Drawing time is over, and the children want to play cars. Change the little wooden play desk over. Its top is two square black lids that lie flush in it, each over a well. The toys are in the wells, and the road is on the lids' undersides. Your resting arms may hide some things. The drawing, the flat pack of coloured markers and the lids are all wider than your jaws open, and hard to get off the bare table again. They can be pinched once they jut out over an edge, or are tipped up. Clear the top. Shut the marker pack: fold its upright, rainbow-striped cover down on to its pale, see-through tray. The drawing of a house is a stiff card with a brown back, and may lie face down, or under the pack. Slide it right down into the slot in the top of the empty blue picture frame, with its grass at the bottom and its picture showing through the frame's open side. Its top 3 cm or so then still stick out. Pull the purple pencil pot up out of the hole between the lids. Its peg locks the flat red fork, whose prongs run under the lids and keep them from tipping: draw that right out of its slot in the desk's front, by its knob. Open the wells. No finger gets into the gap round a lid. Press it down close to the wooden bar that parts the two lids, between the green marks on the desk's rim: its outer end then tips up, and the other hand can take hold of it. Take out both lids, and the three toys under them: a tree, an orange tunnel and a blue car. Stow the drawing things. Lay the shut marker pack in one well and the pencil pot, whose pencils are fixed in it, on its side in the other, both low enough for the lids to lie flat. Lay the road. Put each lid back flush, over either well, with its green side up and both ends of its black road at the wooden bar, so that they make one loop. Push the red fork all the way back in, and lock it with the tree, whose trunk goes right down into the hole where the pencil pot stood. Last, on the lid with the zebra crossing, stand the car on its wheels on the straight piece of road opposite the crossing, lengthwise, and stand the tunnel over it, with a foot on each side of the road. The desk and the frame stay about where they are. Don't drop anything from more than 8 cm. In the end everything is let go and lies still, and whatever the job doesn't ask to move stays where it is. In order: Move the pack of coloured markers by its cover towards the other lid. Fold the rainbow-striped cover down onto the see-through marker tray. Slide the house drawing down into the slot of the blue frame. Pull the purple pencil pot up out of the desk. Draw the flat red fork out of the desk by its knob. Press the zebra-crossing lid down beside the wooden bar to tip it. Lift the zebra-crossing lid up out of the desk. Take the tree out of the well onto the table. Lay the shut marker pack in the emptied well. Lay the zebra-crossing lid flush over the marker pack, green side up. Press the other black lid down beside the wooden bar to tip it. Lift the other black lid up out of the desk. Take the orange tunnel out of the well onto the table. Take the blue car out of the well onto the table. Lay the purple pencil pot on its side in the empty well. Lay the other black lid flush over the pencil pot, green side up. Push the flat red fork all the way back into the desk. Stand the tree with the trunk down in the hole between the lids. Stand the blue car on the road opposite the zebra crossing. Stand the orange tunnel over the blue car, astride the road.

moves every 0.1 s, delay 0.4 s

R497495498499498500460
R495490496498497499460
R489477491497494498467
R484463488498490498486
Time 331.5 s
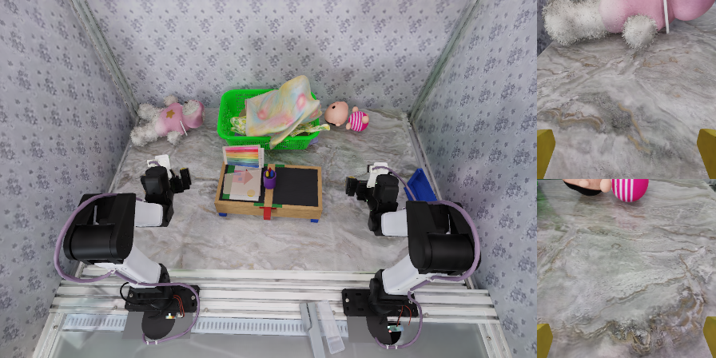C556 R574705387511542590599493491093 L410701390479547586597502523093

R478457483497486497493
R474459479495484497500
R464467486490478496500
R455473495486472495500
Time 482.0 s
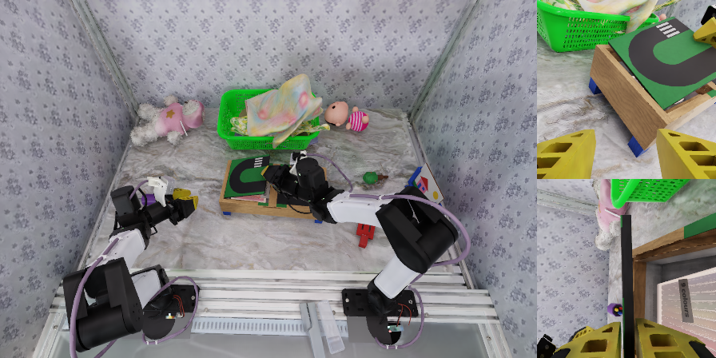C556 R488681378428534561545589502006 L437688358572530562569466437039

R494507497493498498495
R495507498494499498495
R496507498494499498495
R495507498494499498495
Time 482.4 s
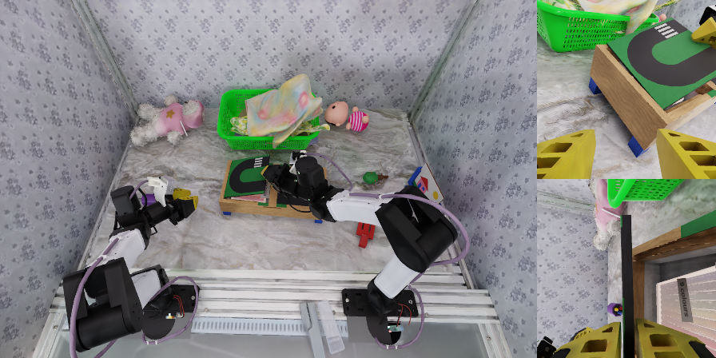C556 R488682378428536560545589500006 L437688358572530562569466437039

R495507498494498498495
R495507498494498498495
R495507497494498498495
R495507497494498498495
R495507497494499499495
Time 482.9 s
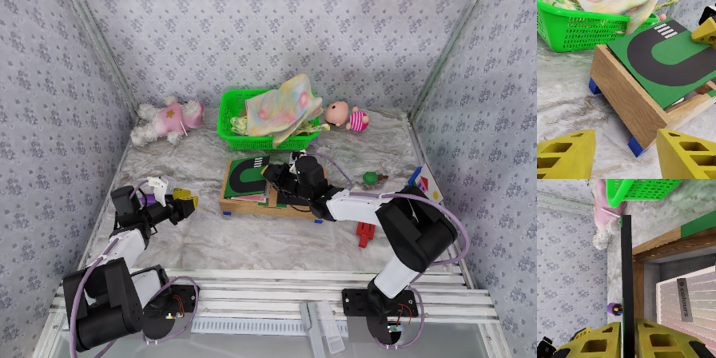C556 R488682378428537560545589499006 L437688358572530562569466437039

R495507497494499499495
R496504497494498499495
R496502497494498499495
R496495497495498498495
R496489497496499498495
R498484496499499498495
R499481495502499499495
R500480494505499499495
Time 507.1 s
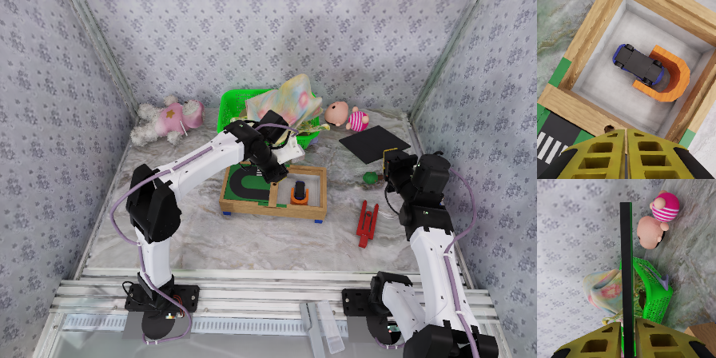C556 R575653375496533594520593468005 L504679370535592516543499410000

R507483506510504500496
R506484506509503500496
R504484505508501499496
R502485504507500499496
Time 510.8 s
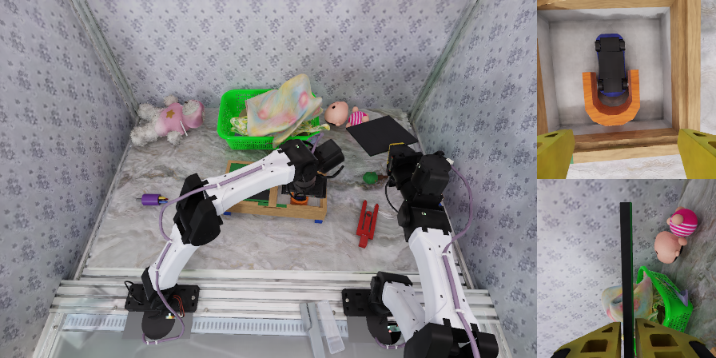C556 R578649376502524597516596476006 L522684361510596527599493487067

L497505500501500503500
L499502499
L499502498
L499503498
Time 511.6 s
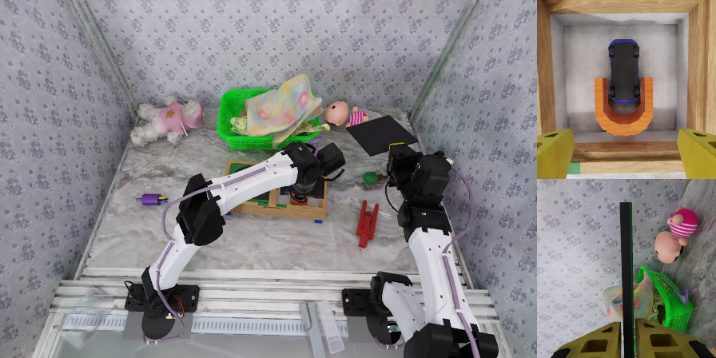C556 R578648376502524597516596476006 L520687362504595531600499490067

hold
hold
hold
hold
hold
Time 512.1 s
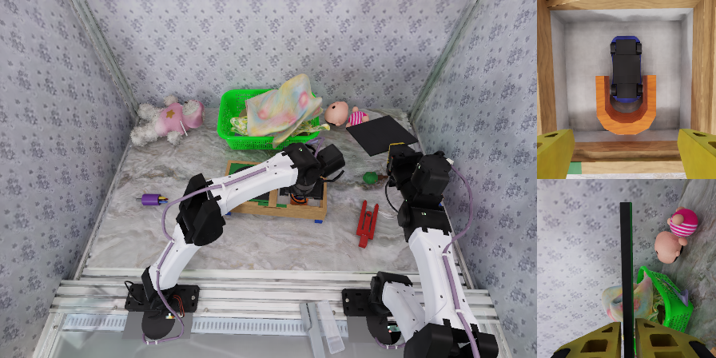C556 R578648376502524597516596476006 L520688362503595530600500490067

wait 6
L501505502
L501511504
L501519507
L503521511
L506519513501500497500
L507516514501500496500
L507514514501500496500
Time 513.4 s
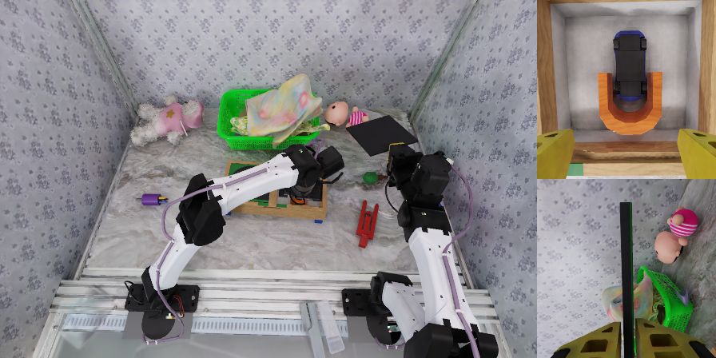C556 R578648376502524597516596476006 L519690362501596529600502490067

L504516514
L504515512
L504514511
L504514511
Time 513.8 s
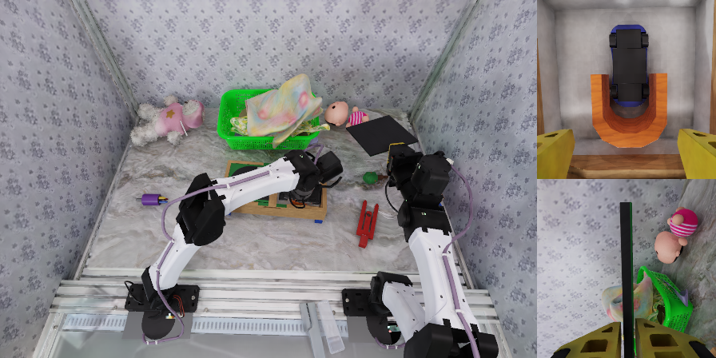C556 R578648376502524597516596476006 L520695362502596529599501490067

L503515510
L502515510
L502512509
L503509509
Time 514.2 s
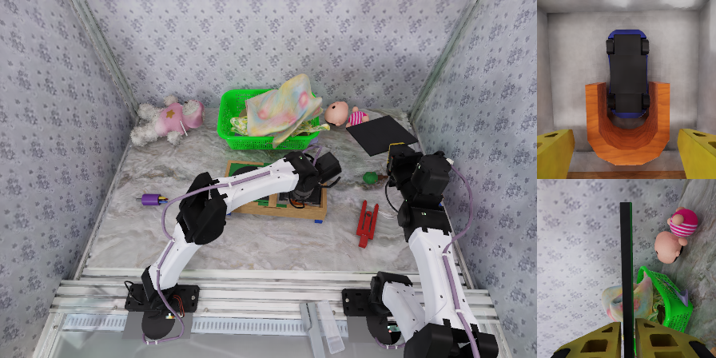C556 R578648376502524597516596476006 L520697364503595530600500490067

L502507508
L502506507
L502506507
L502506507
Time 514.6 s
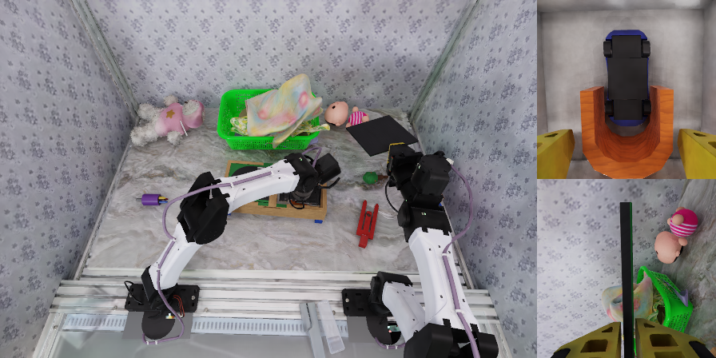C556 R578648376502524597516596476006 L520700364503595530599500490067

L501506506
L501503504
L502500502
hold
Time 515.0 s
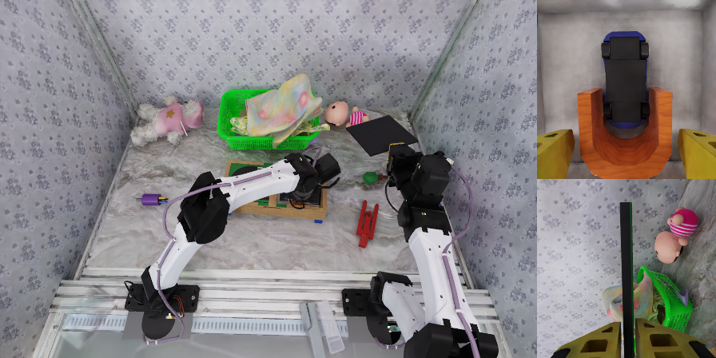C556 R578648376502524597516596476006 L520700365503595530599500490067

hold
L501499500500500500460
L501499500500500500460
L500499500500500500460
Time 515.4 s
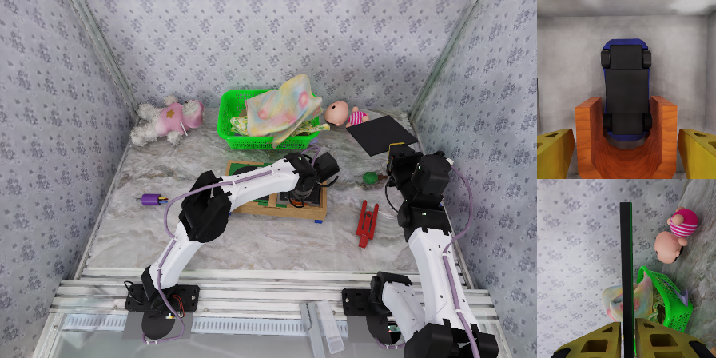C556 R578648376502524597516596476006 L520702366504596529600499490067

L500499500500500500460
L500499500500500500460
hold
hold
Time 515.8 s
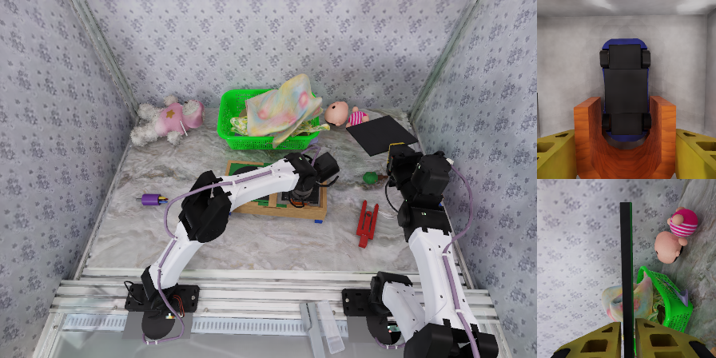C556 R578648376502524597516596476006 L521702366504596529599499490056

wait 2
L500495501
L500491502
L499476503
L498462502
L495449500502500499490
L492444497503500498490
L480452500503495498490
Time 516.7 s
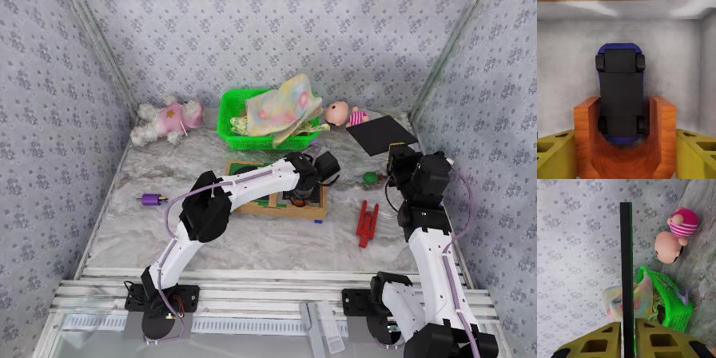C556 R578648376502524597516596476006 L522700367505595530599498490056

L471452506503491497490
L452461521502481497490
L437463533502472496490
L426468538502465496490
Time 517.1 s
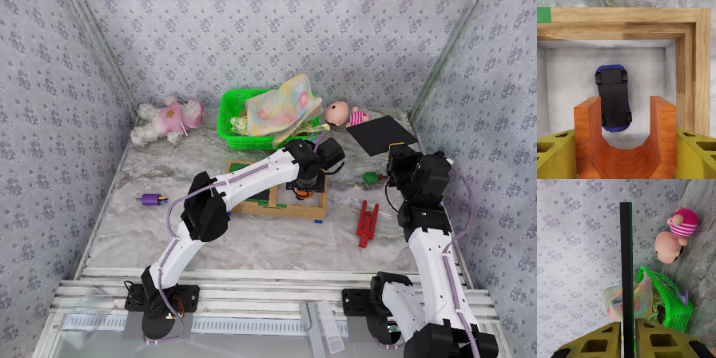C556 R578648376502524597516596476006 L524688369509594532599494490056

L421474535501462497490
L419480526500461499490
L418484520499461500490
L416485514499460501490
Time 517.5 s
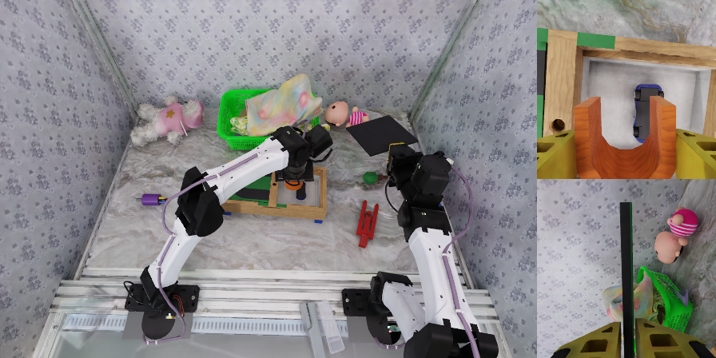C556 R578648376502524597516596476006 L512685377504595531600494506056

L414483511500460501490
L412482505501459502490
L412481501501459503490
L413483495501459503490
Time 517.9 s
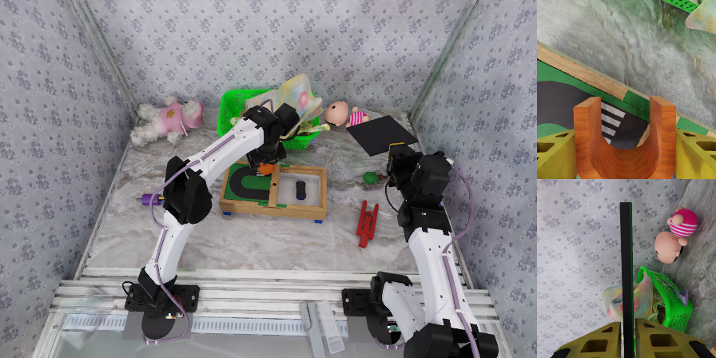C556 R578648376502524597516596476006 L490684391494596527590494542056

L415486491501459504490
L419499485501460505490
L424508482501462505490
L431517478501465505490
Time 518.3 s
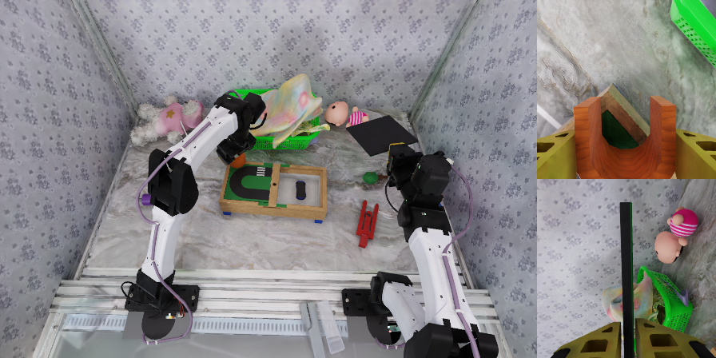C556 R578648376502524597516596476006 L465686398485597519566496575056

L436520482505466505490
L449520486507472505490
L461518490508478505490
L479512497509486504490
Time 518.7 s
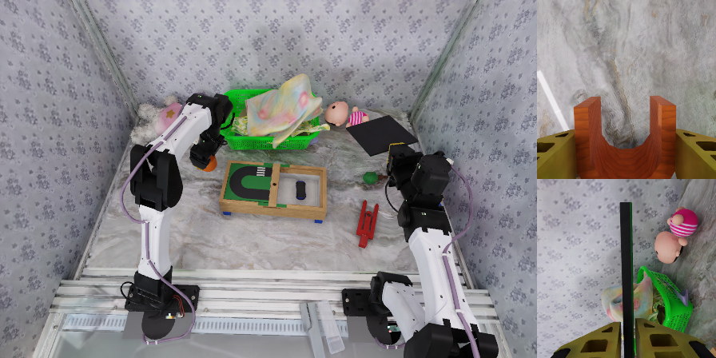C556 R578648376502524597516596476006 L440692397476597505533503594056

L489508501509492504490
L494500503509495504490
L494495501507496504490
L493495499506497504490
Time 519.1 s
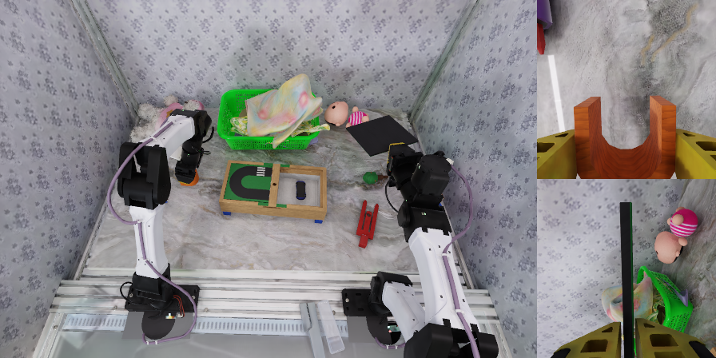C556 R578648376502524597516596476006 L425705392474596495507507599056

L493497497504497504490
L493498495503497504490
L493500495503497504490
L493500494502497504490
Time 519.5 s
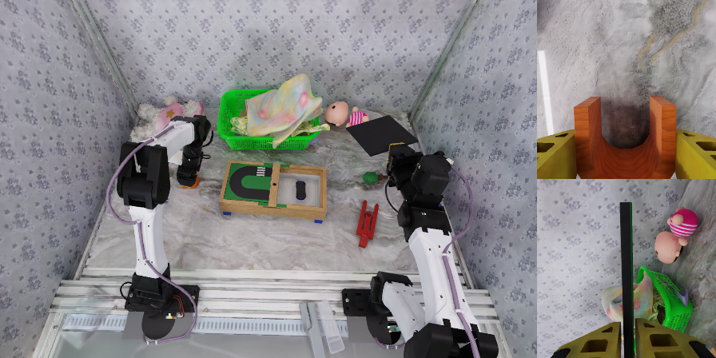C556 R578648376502524597516596476006 L424710393474597499504503600056

L493499494502498504490
L493499494501498504490
L494499494501498504490
L494499494501498504490
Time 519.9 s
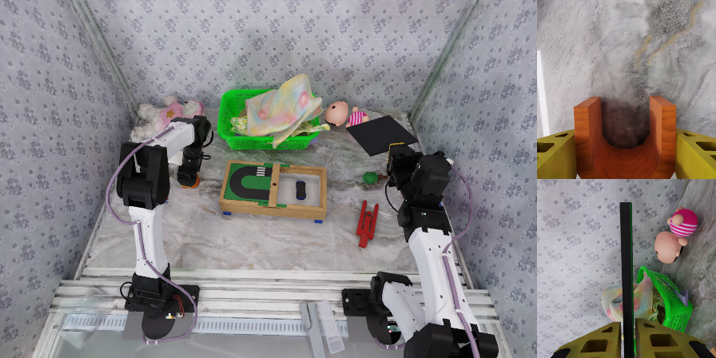C556 R578648376502524597516596476006 L424710393474597500504501600056

L494499494501498504490
L495499493500498503490
L495499493500498503490
L496498493500498503490
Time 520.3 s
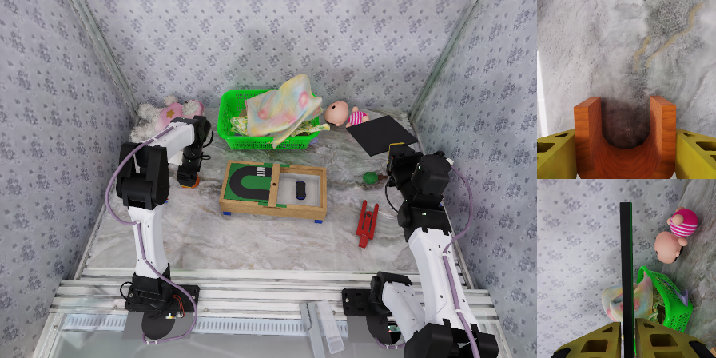C556 R578648376502524597516596476006 L424710394474596501504500600056

L496499493500498503490
L498499495500499502520
L500499498500500500520
L501498499500500500518
L502495500
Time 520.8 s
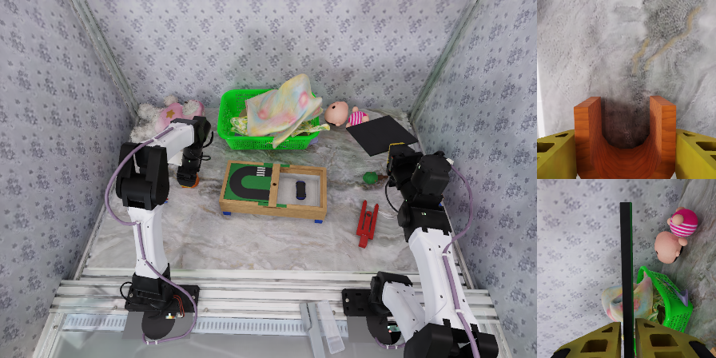C556 R578648376502524597516596476006 L424710394473596502503499600056

L504486498
L507477498
L508462497
L509451493497500500500
